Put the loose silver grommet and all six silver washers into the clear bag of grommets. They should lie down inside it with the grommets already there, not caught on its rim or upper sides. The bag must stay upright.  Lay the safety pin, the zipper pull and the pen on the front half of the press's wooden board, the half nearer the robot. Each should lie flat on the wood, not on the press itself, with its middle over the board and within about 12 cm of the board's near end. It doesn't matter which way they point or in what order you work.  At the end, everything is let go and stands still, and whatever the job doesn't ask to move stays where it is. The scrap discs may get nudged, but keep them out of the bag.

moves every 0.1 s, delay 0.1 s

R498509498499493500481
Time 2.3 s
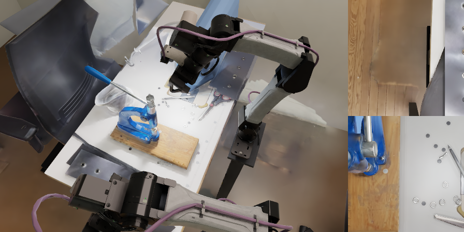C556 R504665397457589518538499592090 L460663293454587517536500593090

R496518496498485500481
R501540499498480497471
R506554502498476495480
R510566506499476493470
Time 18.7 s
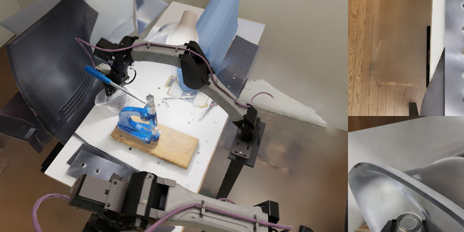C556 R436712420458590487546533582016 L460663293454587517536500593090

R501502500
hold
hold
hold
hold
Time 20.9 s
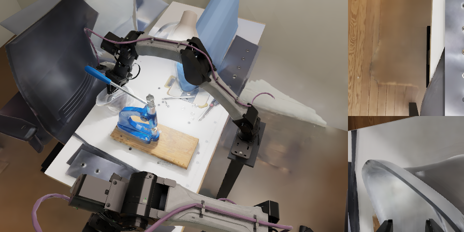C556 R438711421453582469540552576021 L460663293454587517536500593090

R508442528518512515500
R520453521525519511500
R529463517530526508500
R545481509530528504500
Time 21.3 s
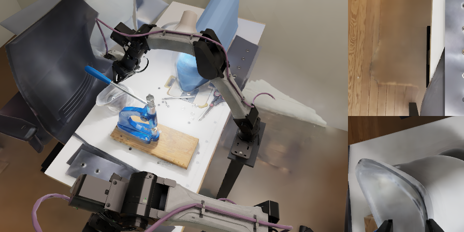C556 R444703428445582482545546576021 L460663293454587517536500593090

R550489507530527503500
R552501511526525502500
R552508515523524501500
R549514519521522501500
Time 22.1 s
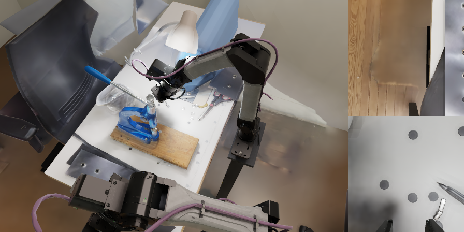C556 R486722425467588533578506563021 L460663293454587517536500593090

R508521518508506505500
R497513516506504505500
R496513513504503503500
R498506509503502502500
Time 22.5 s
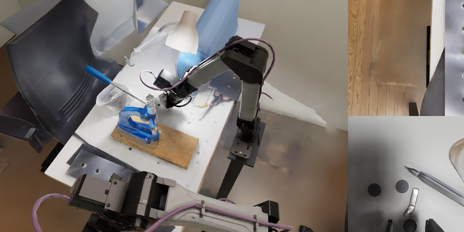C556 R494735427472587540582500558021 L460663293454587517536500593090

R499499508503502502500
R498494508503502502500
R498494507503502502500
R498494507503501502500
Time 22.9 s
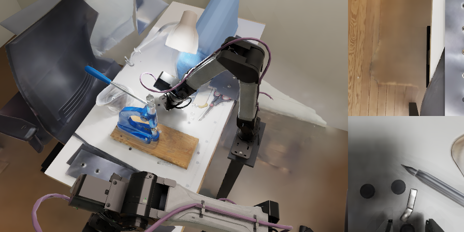C556 R494737427473588540582499557021 L460663293454587517536500593090

R498494507503501502500
R498494507503501502500
R498494507503501502500
R498494506503501502500
R498494505502501502500
R498495503
R498496502
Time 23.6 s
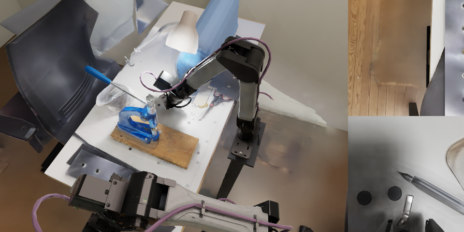C556 R494736428473587542583499556021 L460663293454587517536500593090

R498496501
R498497500
R498497500
R499497500
R499497500
R499497500
hold
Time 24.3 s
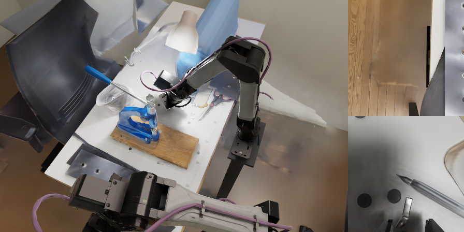C556 R494736429472586542583499556021 L460663293454587517536500593090

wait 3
R495504503500499501500
R489508506501499503500
R490513506
R493519504500500500500
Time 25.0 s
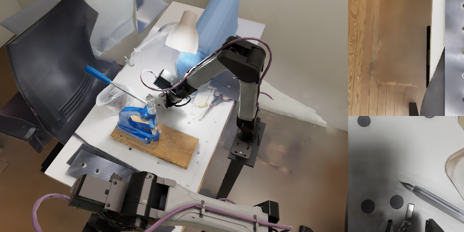C556 R492735430470585543583500556021 L460663293454587517536500593090

R498519501
R502517500498500497500
R502513500
R503512499498500497500
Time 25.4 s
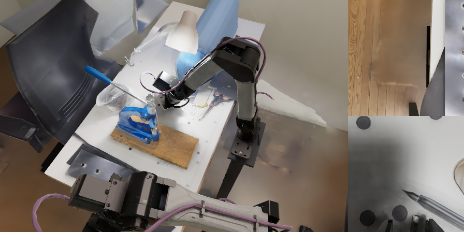C556 R491738431470585544583501556021 L460663293454587517536500593090

R502511499498500497500
R502510498
R502510498
R502510498
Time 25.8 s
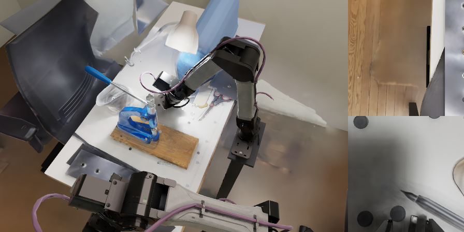C556 R491739431470585544583500556021 L460663293454587517536500593090

R501508499
R500504499
R500503499
R501503499
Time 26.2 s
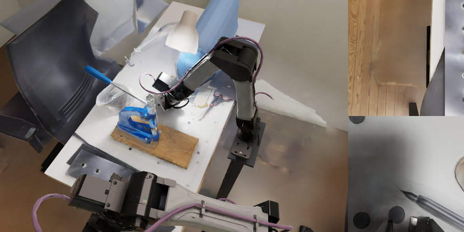C556 R491740431471586543583499556021 L460663293454587517536500593090

R502503498
R502503498
R502503498
R502503498
R502503498
R502503498
R502503498499499499485
R502503498499499499485
R504503499500500499493
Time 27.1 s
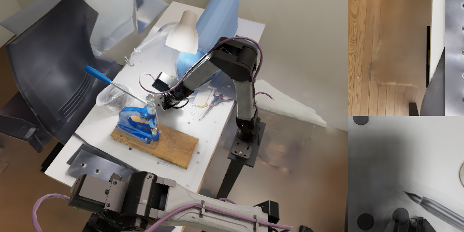C556 R491740431470586542583501556009 L460663293454587517536500593090

R505503500
R505503500
R505503499
R505503499500500498505
R505503500
R505503500
R505503499
R505503499
R505503499
R505503500
R505503499
R510499494499498496500
R515495489498496494500
R520483475499486494500
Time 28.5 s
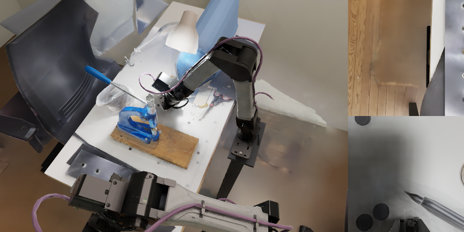C556 R491740430470586542582501557006 L460663293454587517536500593090

R523471462499476495500
R525466449500466499500
R518464443501458503500
R519472440501456504500
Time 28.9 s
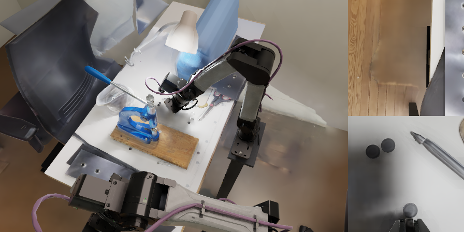C556 R498736422469589535572498569006 L460663293454587517536500593090

R520479440501456502500
R516483441501457502500
R513484443500457503500
R503485446501460504500
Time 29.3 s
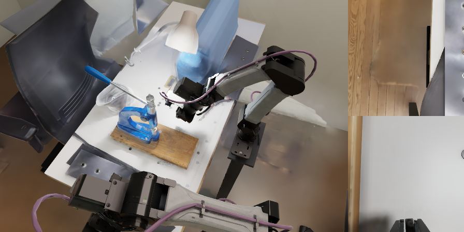C556 R506728402454588516533500595006 L460663293454587517536500593090

R497487449501463505500
R489492459501471507500
R486497470501479508500
R487504483501488508500
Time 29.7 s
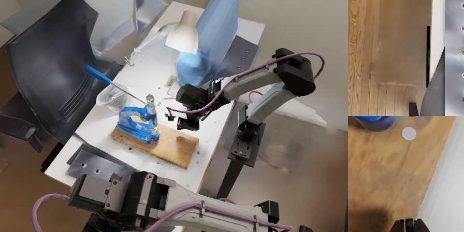C556 R506727388451587499499501600006 L460663293454587517536500593090

R489510489501493507500
R492510494501496506500
R493506496501497505500
R493501497501498506500
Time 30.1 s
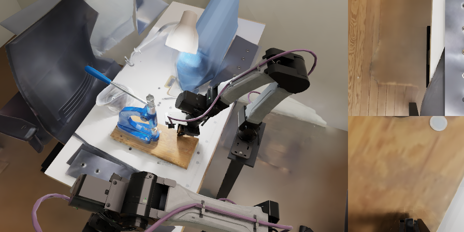C556 R506733385453588496493501600006 L460663293454587517536500593090

R494499497500498505500
R495497497500498505500
R496497497500498504500
R498497497500498503500
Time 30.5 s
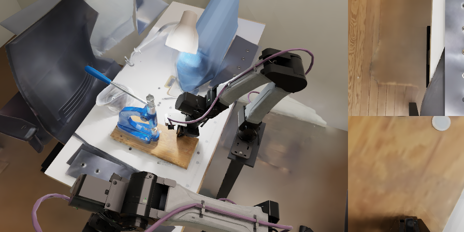C556 R506734385452587496492501600006 L460663293454587517536500593090

R498497498500498503500
R498497498500498503500
R498497497500498503500
R499498498
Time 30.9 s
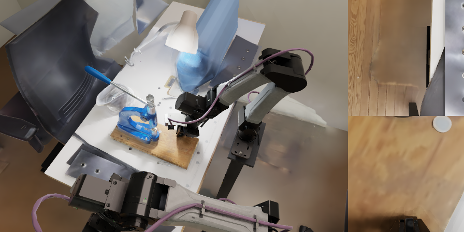C556 R505734385451587495492501600006 L460663293454587517536500593090

R499498498
R499498499
R499498499
R499498499
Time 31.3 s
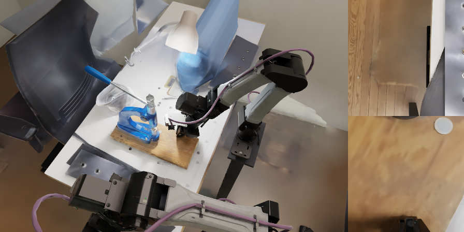C556 R505734385450586495491500600006 L460663293454587517536500593090

R499498499
R499498500
R499498500
hold
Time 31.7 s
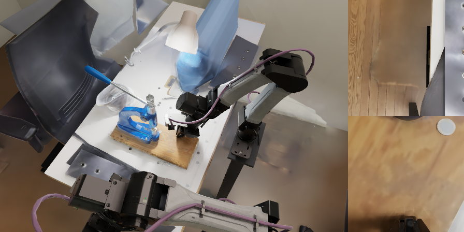C556 R505734384449586494490501600006 L460663293454587517536500593090

hold
hold
hold
R500500500501501500514
R500499501501501500508
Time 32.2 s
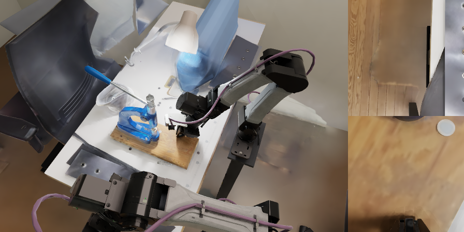C556 R505734384449586494490501599008 L460663293454587517536500593090

R499499501
R499500503
R500500502
hold
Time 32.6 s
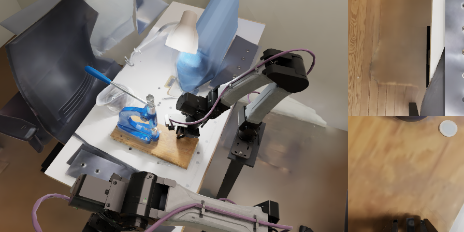C556 R505733384449586495490500599014 L460663293454587517536500593090

hold
R510498504501506495500
R520495507502512489500
R523487504506520488500
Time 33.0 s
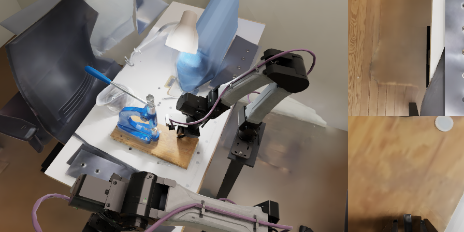C556 R506734385450587496492500600014 L460663293454587517536500593090

R522481501509526488500
R519481488512529486500
R518485481514532482500
R510490472514530476500
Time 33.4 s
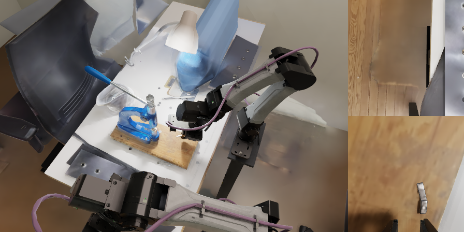C556 R510727379461592510509493599014 L460663293454587517536500593090

R504494470513529471500
R491496471511528469494
R483497470510527469494
R475504474506522474495
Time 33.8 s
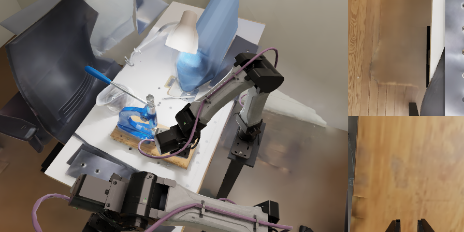C556 R505725366485596523525481595011 L460663293454587517536500593090

R473510475503518479500
R481519487501512486500
R486525496500507491500
R500525505501504493500
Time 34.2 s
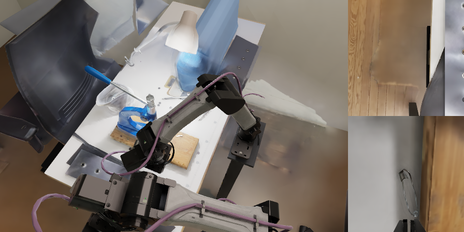C556 R489729354505597526538474589002 L460663293454587517536500593090

R504521509502502494500
R505514508502501495500
R508510508502501495500
R510510508502501494500
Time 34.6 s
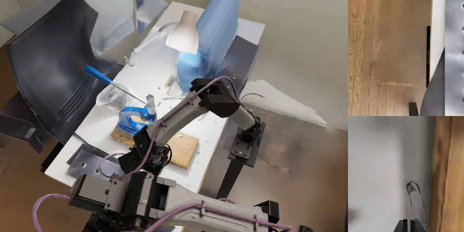C556 R488733354507596525539474588002 L460663293454587517536500593090

R510510508502501494500
R509509507502501494500
R508508507502501494500
R508508507502501494500
R508508507502501494500
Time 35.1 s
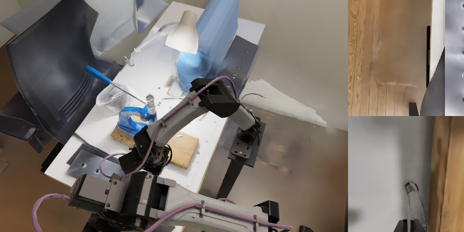C556 R488733354508596526539473588002 L460663293454587517536500593090

R508507506502500495500
R507503504501500496500
R506501502
R504500502
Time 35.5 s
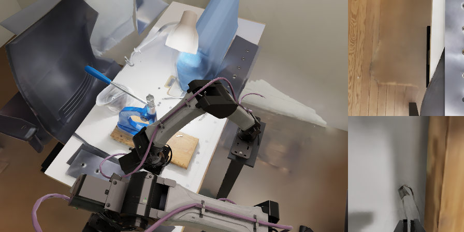C556 R489735356511596527539471587002 L460663293454587517536500593090

R503500501
hold
hold
hold
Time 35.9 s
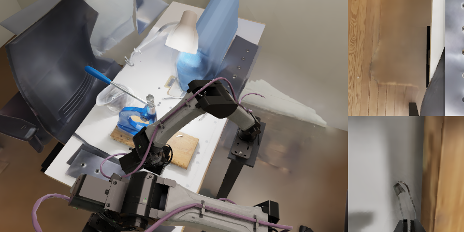C556 R490735356513595527539470587002 L460663293454587517536500593090

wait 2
R498505501500500501500
R496510502499500503500
R497513503
R497514503499500503500
R495511500
R494509499499500503500
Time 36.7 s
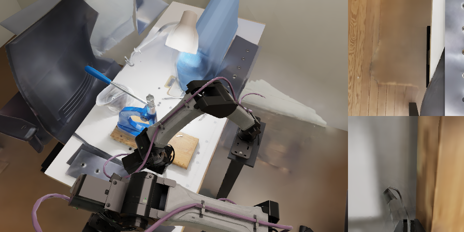C556 R492738358514595527538469587002 L460663293454587517536500593090

R494507499
R495506499500500502500
R496505499
R496504499
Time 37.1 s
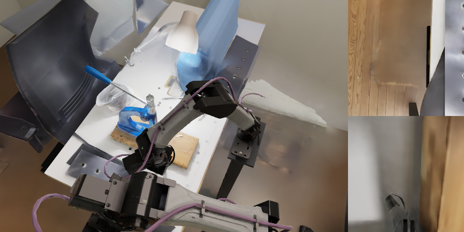C556 R492740358514595527539470587002 L460663293454587517536500593090

R496504499
R496504499
R496504499
R496504499
R496504499
R496504500
R496503500
R496503500
R497503498500500501500
R497503496500501500500
R496503492
R494503489
R492503486
R491503481
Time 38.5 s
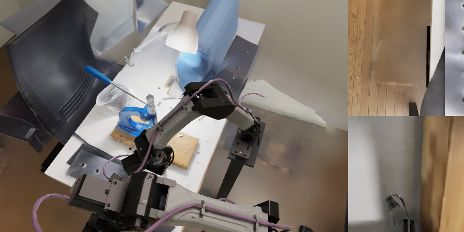C556 R492740358516595529538467586001 L460663293454587517536500593090

R490502479
R490502478497500503500
R489501479495499503500
R489499480493498503500
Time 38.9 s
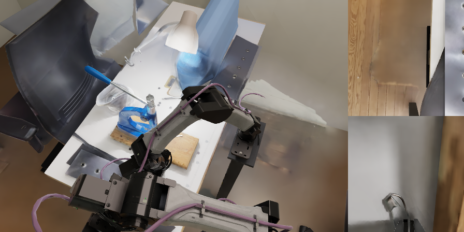C556 R490740355515594531538466586001 L460663293454587517536500593090

R487494479486493506507
R486490476479488509507
R489485478473485511515
R490481478469484513512
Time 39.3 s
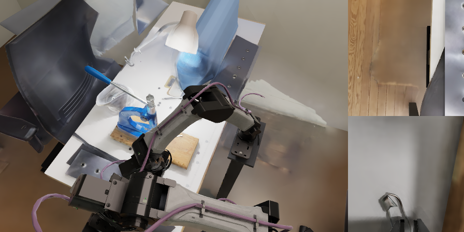C556 R489740354512595528534470589006 L460663293454587517536500593090

R494483484473487511515
R496483492480491509509
R497484496488496506505
R498485498494499504500
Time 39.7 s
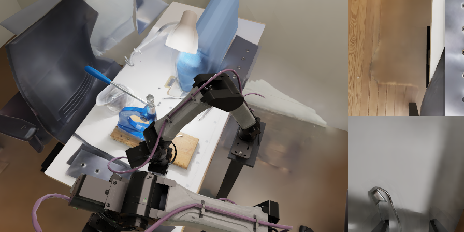C556 R491740352504600505525494597026 L460663293454587517536500593090

R497484497496500503500
R497484497497500503500
R497484496497500503500
R498484496497500503500
R497484497497500503500
R497484496497500503500
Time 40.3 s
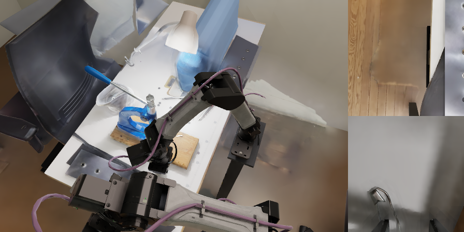C556 R491740352504600503525496597026 L460663293454587517536500593090

R498485497497500503500
R499489498
R501494499
R502499501
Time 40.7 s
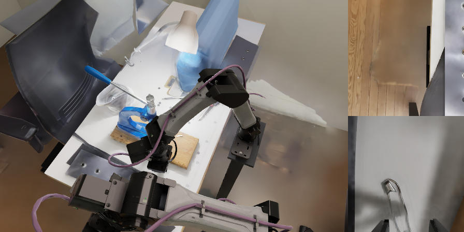C556 R489736351500600500525500597026 L460663293454587517536500593090

R502502501
hold
hold
hold
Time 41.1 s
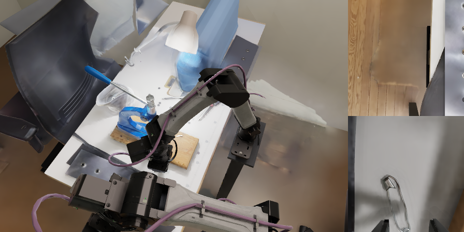C556 R490736351501600500525500597026 L460663293454587517536500593090

R498507496500486501500
R495512492500473502500
R496517492500475501500
R497520494500483500500
R501520495501491499500
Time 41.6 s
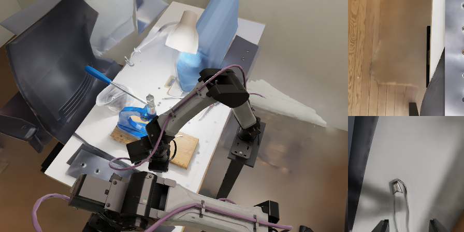C556 R489736351499600500509500600026 L460663293454587517536500593090

R504518496501496498500
R503513496
R502511496
R502511497
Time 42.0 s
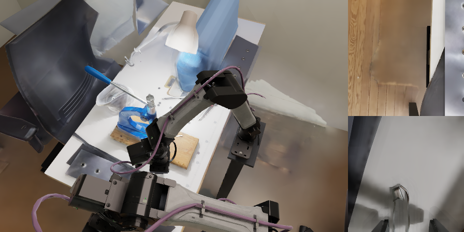C556 R489739351500600500505500600026 L460663293454587517536500593090

R502511497
R502510497
R502510497
R502508497
R501505498
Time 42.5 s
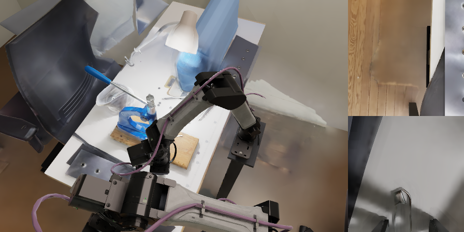C556 R490740350500600500504500600026 L460663293454587517536500593090

R500503499
R500503499
R500503499500500500481
R500503499500500500481
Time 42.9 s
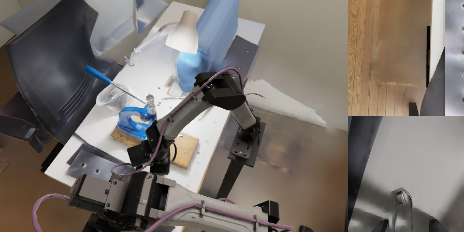C556 R490741350501600500504500600021 L460663293454587517536500593090

R501503499501500499491
R501503499
R501503499
R501503499
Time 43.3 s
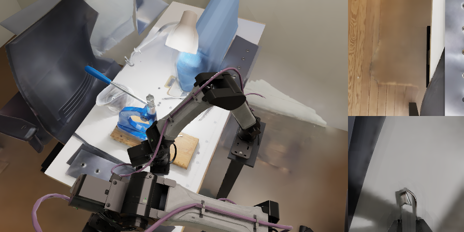C556 R490741350500600501503499600009 L460663293454587517536500593090

R501503500
R501503500
R501503500
R501503500
R501503500
R501503500
R501503500
R501503499
R507495502501499497500
R513488505502497494500
R518472508502491494500
R522457510501486494500
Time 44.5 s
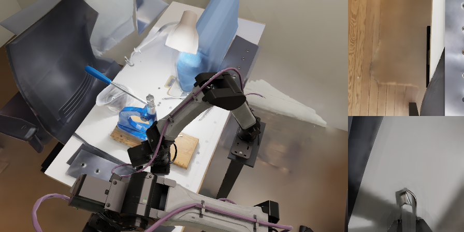C556 R491740350502600502502498600009 L460663293454587517536500593090

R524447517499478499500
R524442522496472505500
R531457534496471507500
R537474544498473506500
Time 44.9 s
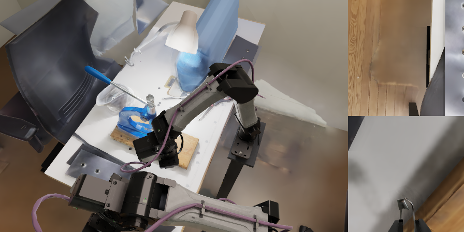C556 R497731353504600502484498599008 L460663293454587517536500593090

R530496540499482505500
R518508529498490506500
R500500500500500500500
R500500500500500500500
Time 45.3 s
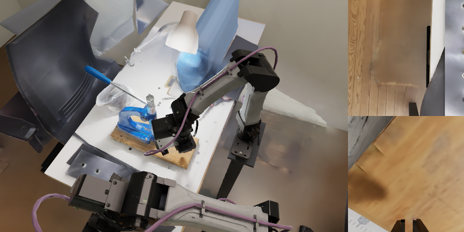C556 R510729367503600501466500594005 L460663293454587517536500593090

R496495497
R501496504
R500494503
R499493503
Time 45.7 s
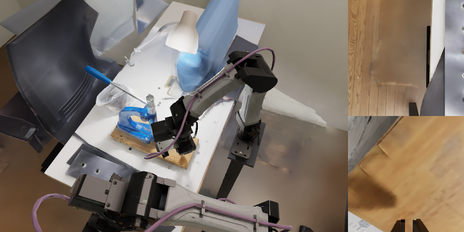C556 R510730366504600502465500594005 L460663293454587517536500593090

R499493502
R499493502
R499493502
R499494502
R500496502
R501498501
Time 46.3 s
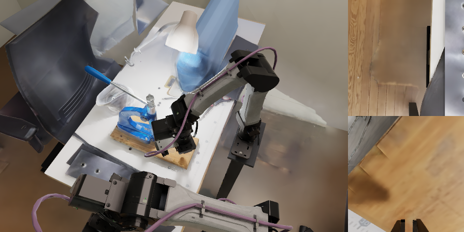C556 R510729366502600501465500594005 L460663293454587517536500593090

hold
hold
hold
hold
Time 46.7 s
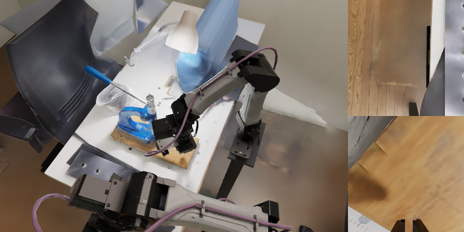C556 R510729366503600501466500594005 L460663293454587517536500593090

hold
R500497499504511500500
R501494499508522500500
R497488494512533501500
R493484487515539503500
R489486481516541503500
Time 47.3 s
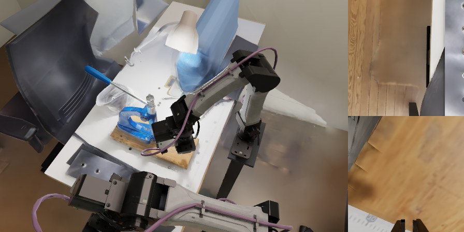C556 R510726365503600507484494598005 L460663293454587517536500593090

R491492480517542501500
R491501480517540499500
R490506479517538498500
R488513480513531498500
